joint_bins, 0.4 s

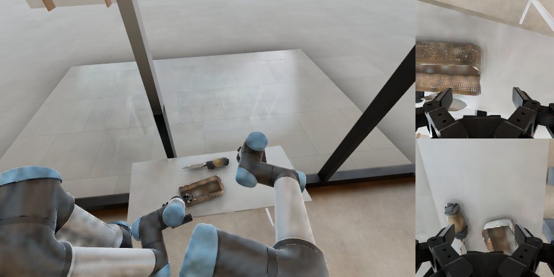R joints -205 -104 134 -131 -80 71, 424 -249 218, 25 8 -96, -97 9 -24, 85. L joints -253 -94 157 -161 -55 93, 341 68 104, 58 6 -81, -24 97 -10, 85. Camera -82 -67 1021, 66 -4 -75, -10 -99 -3

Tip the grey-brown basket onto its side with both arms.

128 149 155 64 142 210 255 128 128 128 128 128 128 255
